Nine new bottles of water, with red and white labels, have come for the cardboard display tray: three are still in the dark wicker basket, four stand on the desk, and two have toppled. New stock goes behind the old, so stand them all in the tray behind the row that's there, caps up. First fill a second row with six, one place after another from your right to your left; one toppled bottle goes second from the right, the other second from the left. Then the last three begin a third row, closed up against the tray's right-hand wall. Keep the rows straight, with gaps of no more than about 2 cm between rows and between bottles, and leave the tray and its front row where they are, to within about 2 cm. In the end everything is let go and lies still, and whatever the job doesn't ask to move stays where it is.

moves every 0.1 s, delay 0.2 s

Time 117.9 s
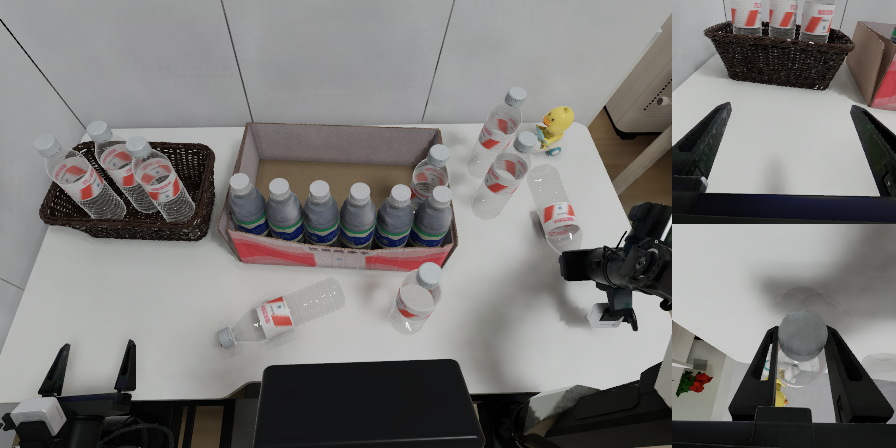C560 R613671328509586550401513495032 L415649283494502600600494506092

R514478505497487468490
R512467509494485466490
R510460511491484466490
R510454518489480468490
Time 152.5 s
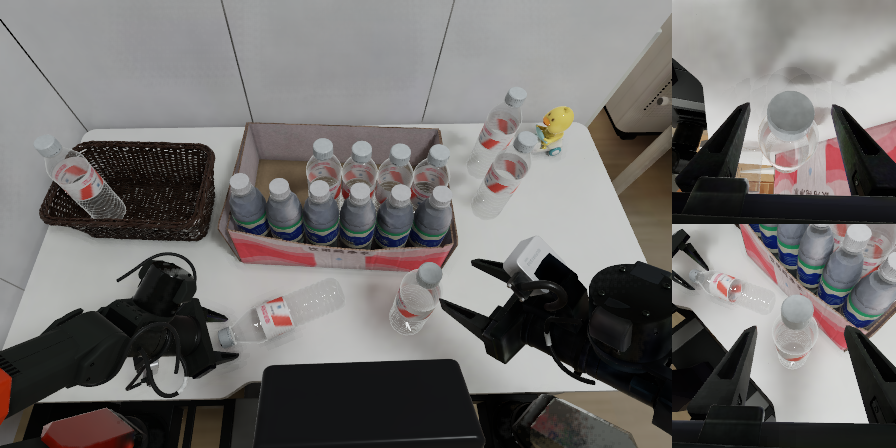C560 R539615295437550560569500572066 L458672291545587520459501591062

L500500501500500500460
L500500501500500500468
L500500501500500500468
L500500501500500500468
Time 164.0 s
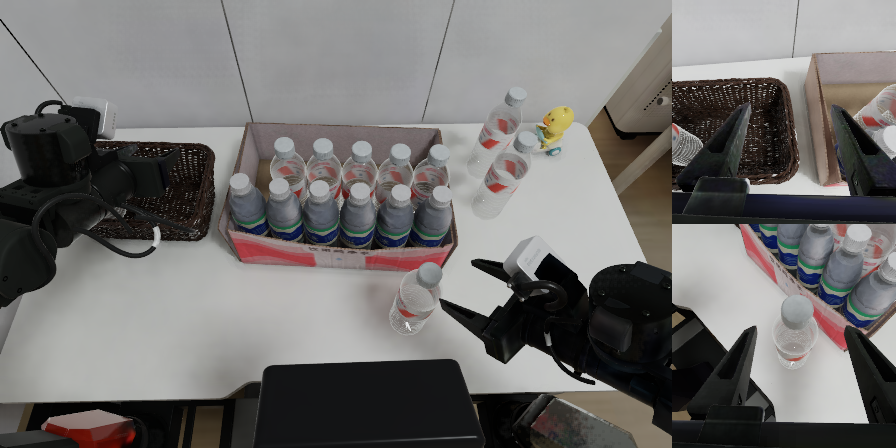C560 R539615295437550560569500572066 L433612344511547588599497490062

L440501495500485501500
L450501496500488501500
L458500497500489501500
L470501498500492500500
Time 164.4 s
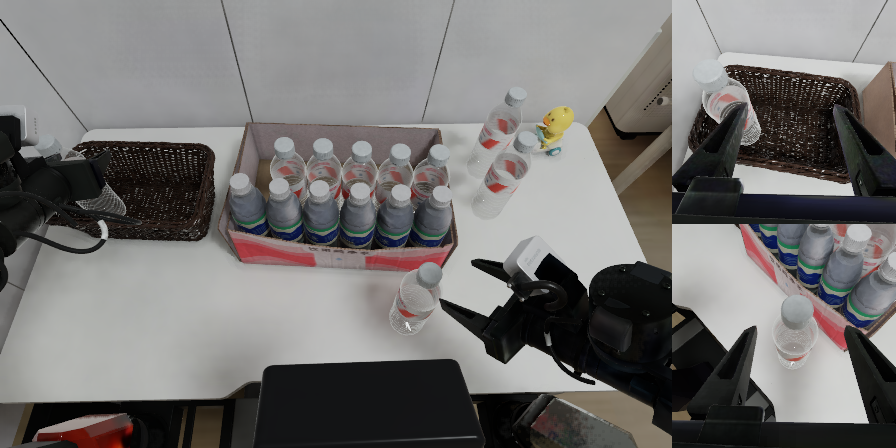C560 R539615295437550560569500572066 L408612342490547588599499511065

L478500499500494500500
L486500499500497501500
L492500500
L496500500
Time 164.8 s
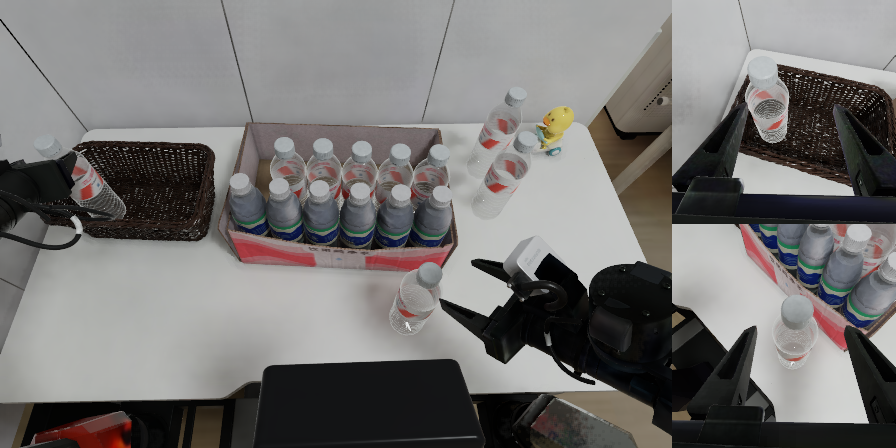C560 R539615295437550560569500572066 L398612340481547586598500521065

hold
hold
hold
hold
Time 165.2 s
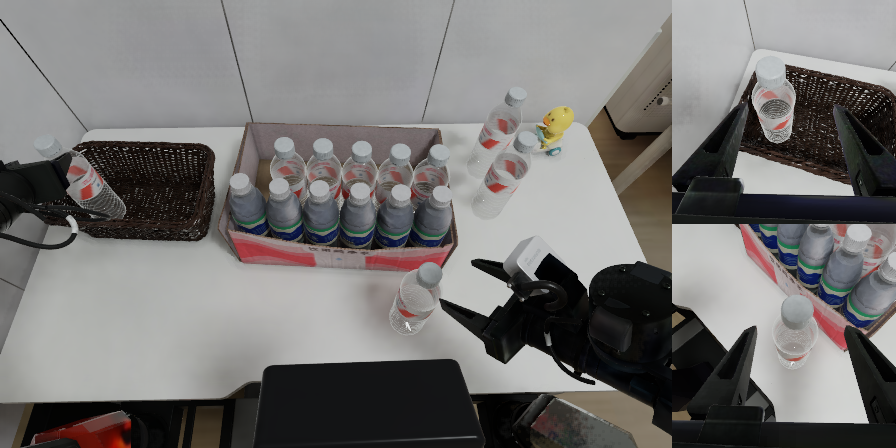C560 R539615295437550560569500572066 L396612340480547586598500522065

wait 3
L498500503500499500500
L496501505
L490502512500497500500
L485502517500496500500
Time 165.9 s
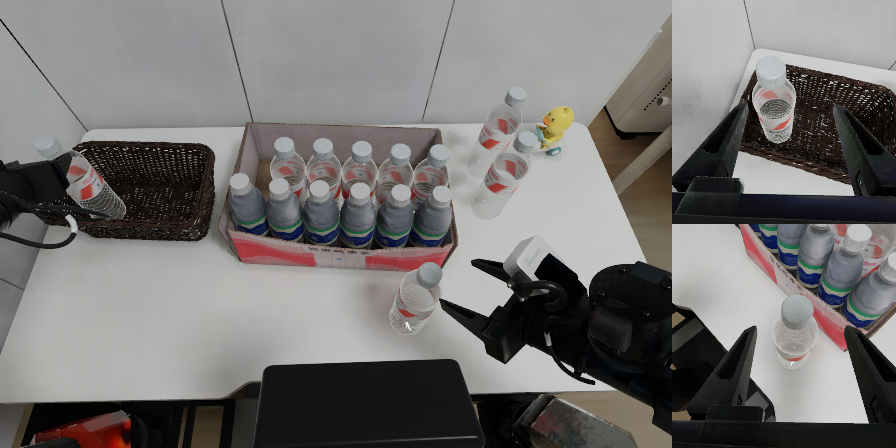C560 R539615295437550560569500572066 L396613340481547586598500522065

L484509523500497500496
L485515526500497500500
L489520525
L493522521
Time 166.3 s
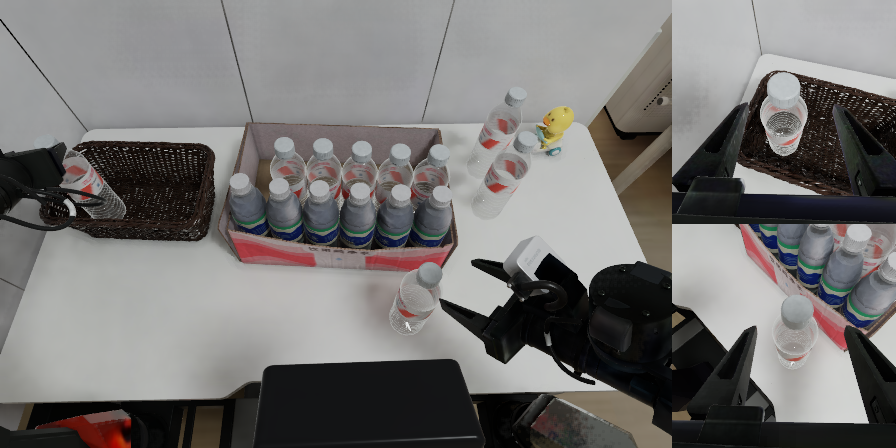C560 R539615295437550560569500572066 L391614347477547586597500526063

L495518515
L496513511
L498507506
L500502501
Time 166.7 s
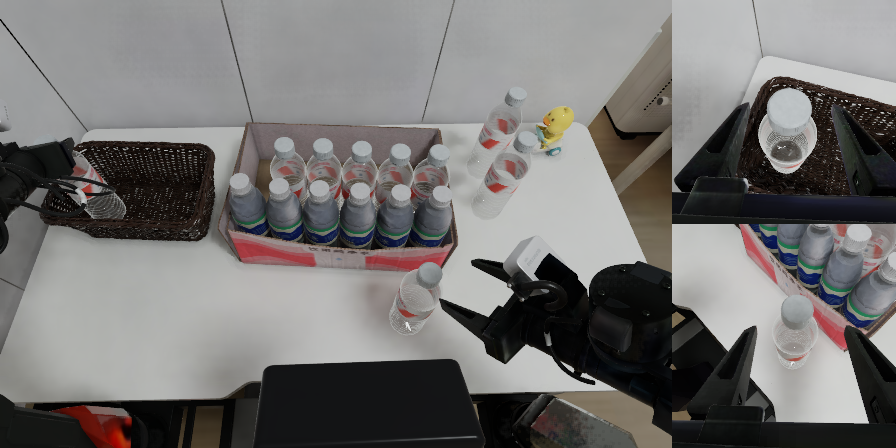C560 R539615295437550560569500572066 L388621355476547585596500527062

L500500499500500500460
L500500500501500500460
L500500500500500500460
L500500499500500500468
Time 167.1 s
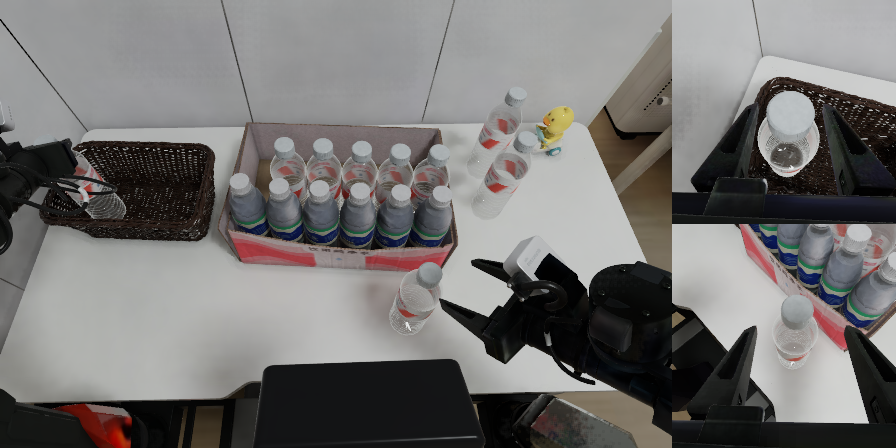C560 R539615295437550560569500572066 L387622356476547585596500527041

L500499499500500500468
L500499499500500500468
L500500500
hold
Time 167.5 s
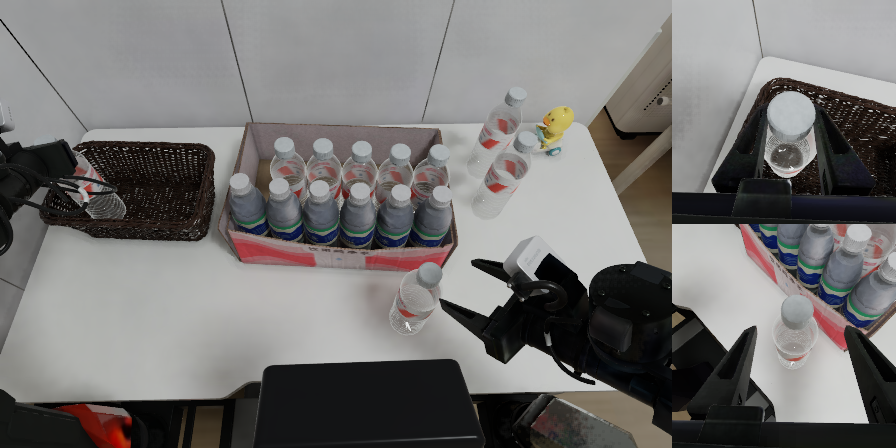C560 R539615295437550560569500572066 L387622356476547585596500527032

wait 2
L500485501504500501490
L500472503508500501490
L503463503508501501490
L506453503509502502490
L518446504510504502490
L530446505510507502490
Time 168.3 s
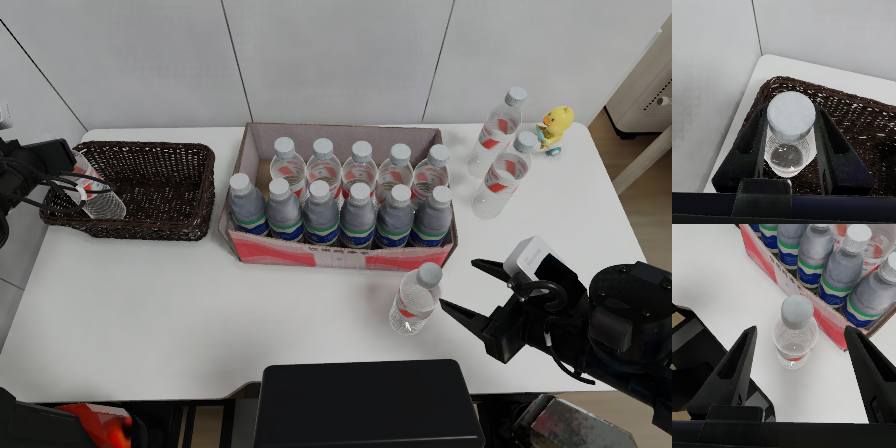C560 R539615295437550560569500572066 L387620356477548584596500526032

L543450505509510501490
L550451506508512501490
L556450506508514500490
L558449506509514500490
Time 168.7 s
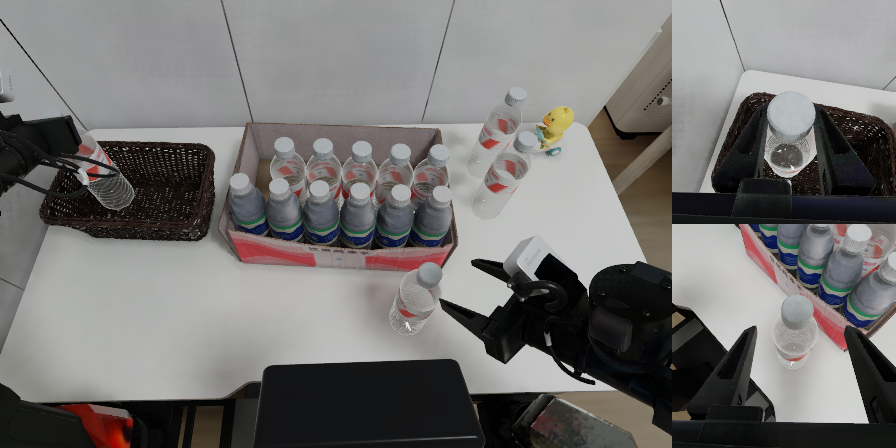C560 R539615295437550560569500572066 L399609358485546587599500516032

L559450505510514499490
L561452504510514499490
L561456504510514499490
L561458504511514499490
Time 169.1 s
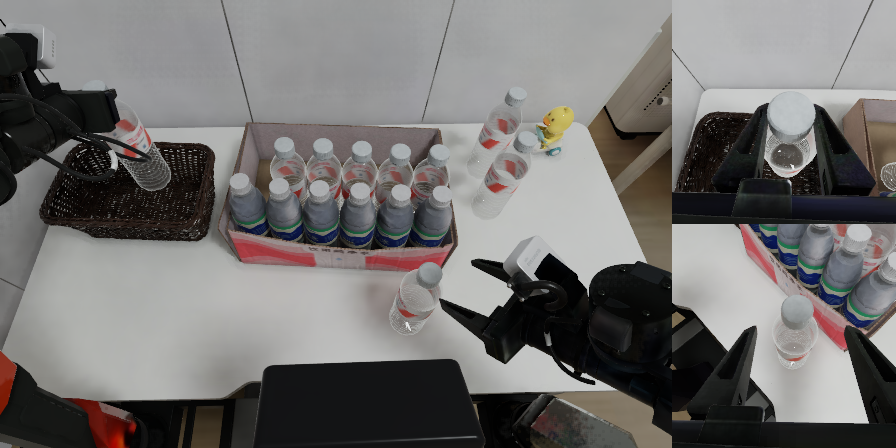C560 R539615295437550560569500572066 L423597361504545589600500495032

L558460503513514497490
L556462502514513496490
L552465501514511494490
L550467501514510491490
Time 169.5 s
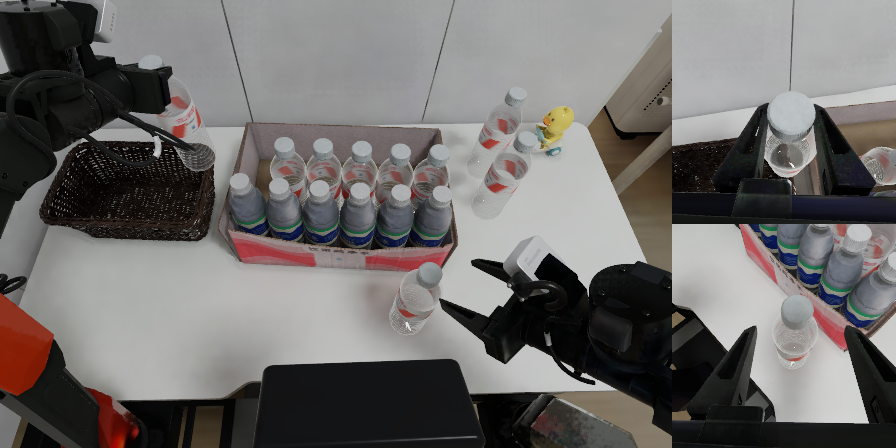C560 R539615295437550560569500572066 L443591364519540590598500479032

L544478502513509492490
L539488502511509494490
L528506502505507498490
L521514502502506501490
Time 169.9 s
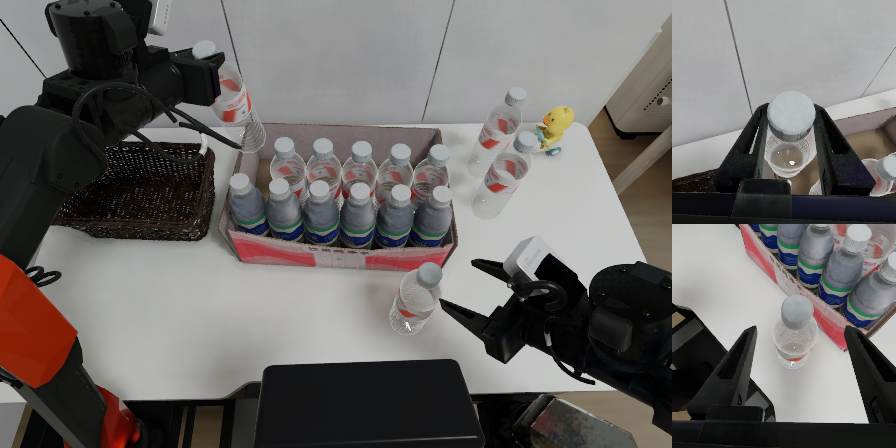C560 R539615295437550560569500572066 L461589367533530590594497467032

L512518503500504503490
L506517503498502503490
L504513500499502501490
L504510497501502501490
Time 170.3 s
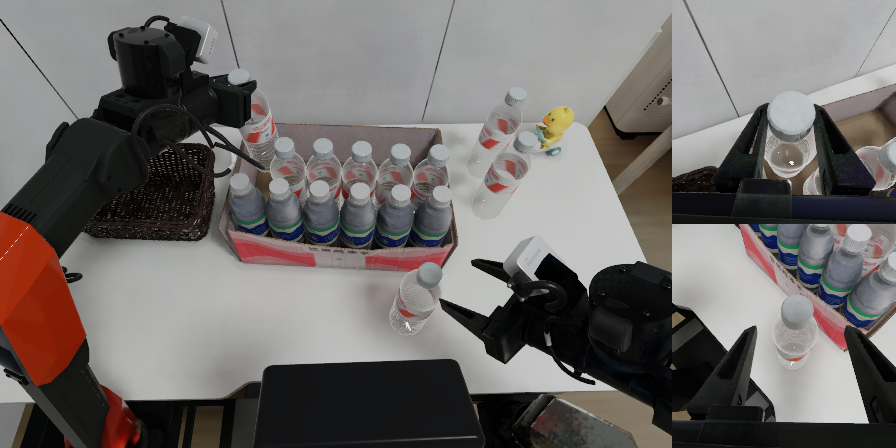C560 R539615295437550560569500572066 L468606370536541584592499460032

L502503489504501499490
L499495482506500497490
L497487476508500496490
L496483477508500496490
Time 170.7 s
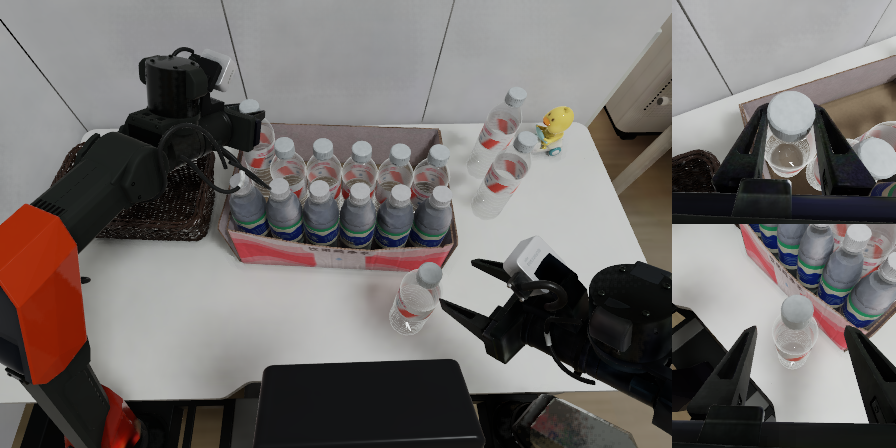C560 R539615295437550560569500572066 L469617368536547580591500459032

L496484481508500496490
L497485485507500496490
L499485491507500497490
L501483495507500497490
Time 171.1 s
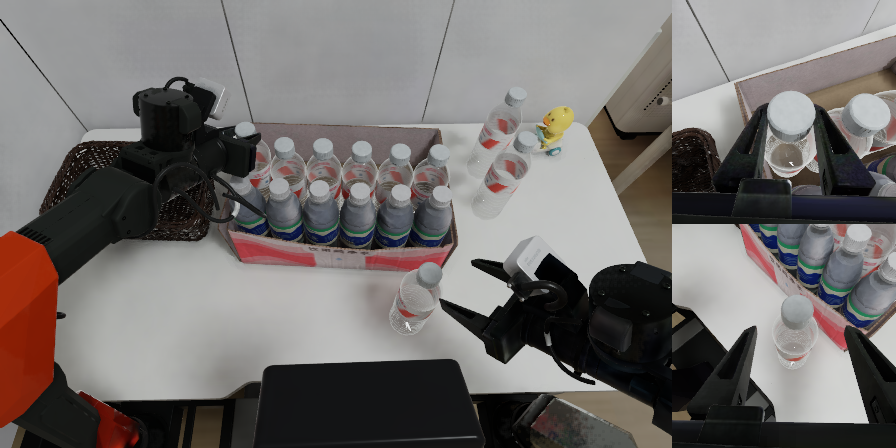C560 R539615295437550560569500572066 L467621359537547581591500459032

L502480499508500496490
L502478500508500496490
L501483499507500497490
L501489499506500497490
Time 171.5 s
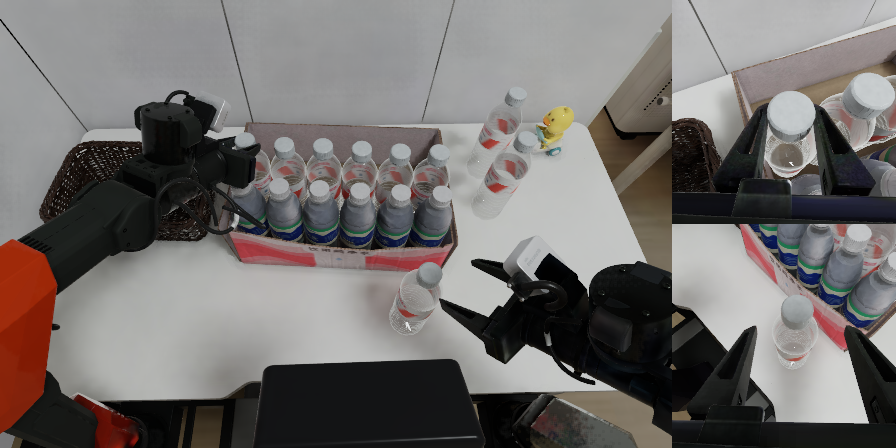C560 R539615295437550560569500572066 L467624358537547580591500459032

L500495498502500499490
L500502497499500501490
L500502498498500501514
L500500499499500500511
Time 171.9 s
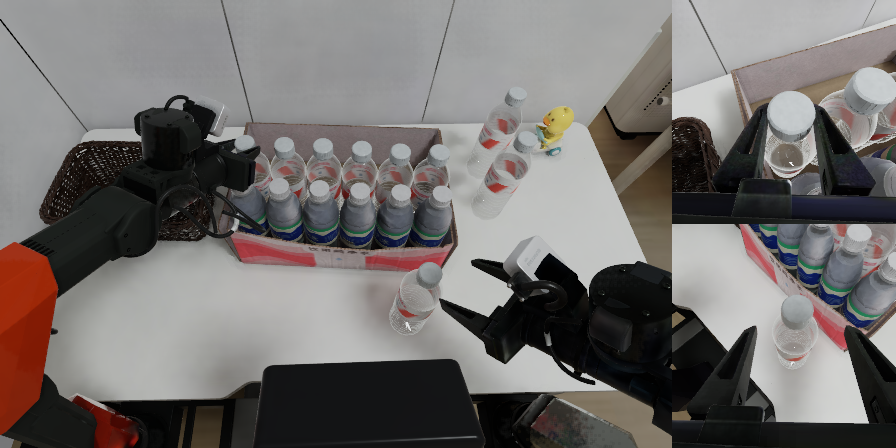C560 R539615295437550560569500572066 L466625358537546581591500459032

L500500499499500500510
hold
hold
hold
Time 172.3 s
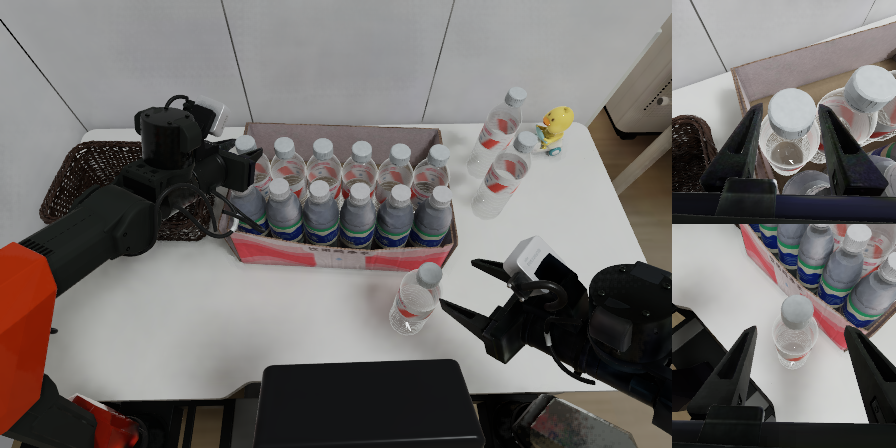C560 R539615295437550560569500572066 L466625357536547580591500459042

hold
R499502501 L500496498
R498503502 L500493497
R495508506 L496484493501499499500
R492512508 L493476488501498499500
R489518510 L483471476501496498500
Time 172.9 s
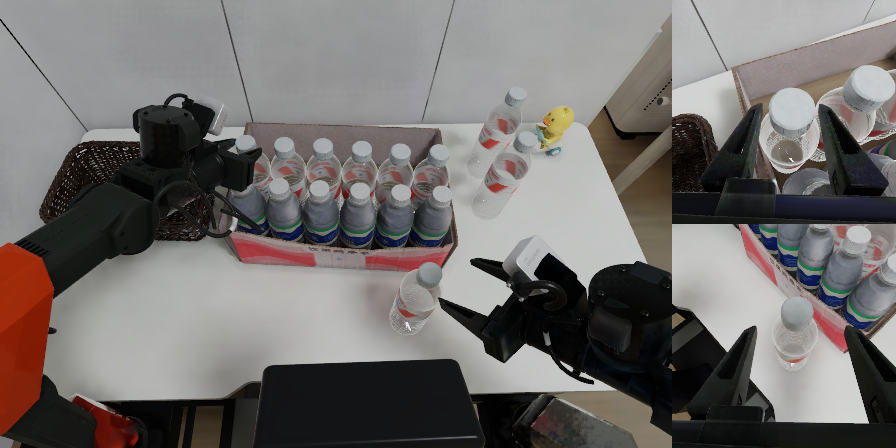C560 R539615295437548561569500572066 L466623356536548580591499459042

R487520511 L475469467502494498500
R487521511499499499495 L461472458502491499511
R489519510499499499495 L452479453502490500511
R492515508 L446484451502488500517
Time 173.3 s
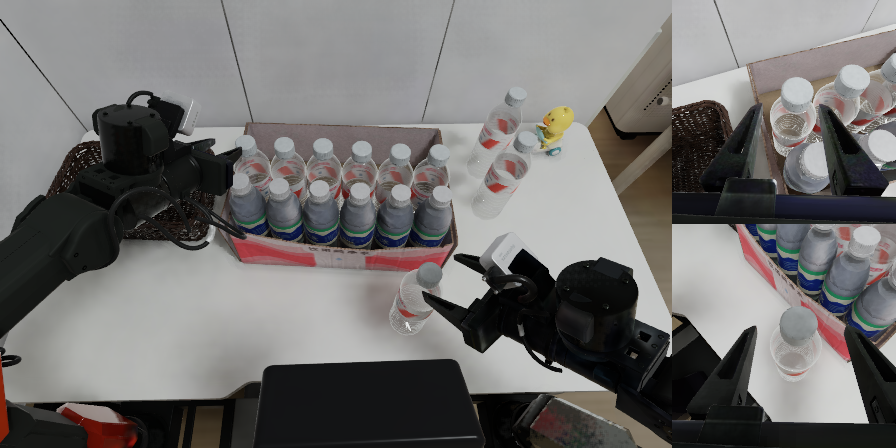C560 R535620299437548561569500572065 L459614347532546583593498464044

R494512506 L445486450502486500512
R497507503 L451488454502486500509
R499504500 L456490458502486500500
R499501499499500500460 L464492466502487500500
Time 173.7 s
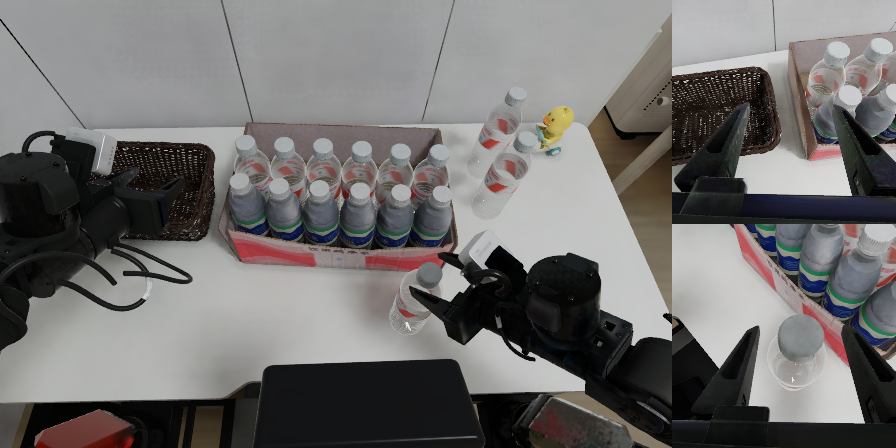C560 R532625302437548560569500573061 L440607328518544588598499480063

R500501500499500500460 L471494472501488500500
R500501500500500499460 L480496480501491500500
R500501500500500499468 L486497485501494501500
R500501500499500500469 L492498491501497500500
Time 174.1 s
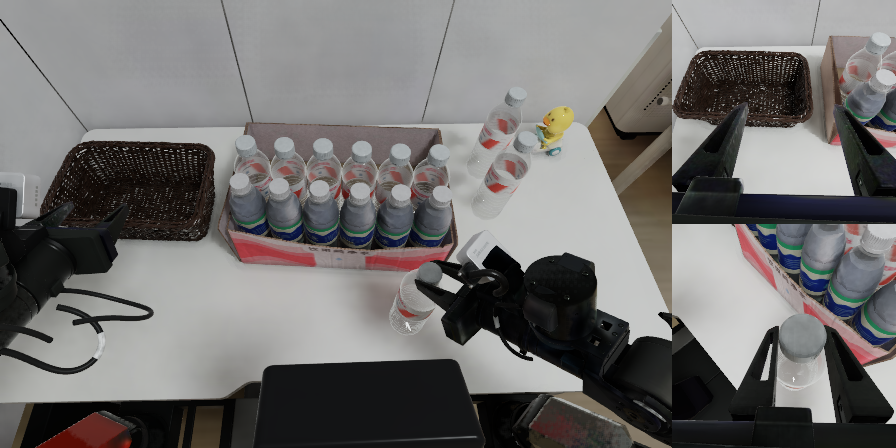C560 R532625302436549560569500573032 L427604314502543590600499498065

R500501500499500500469 L496498495
L498499498
hold
hold
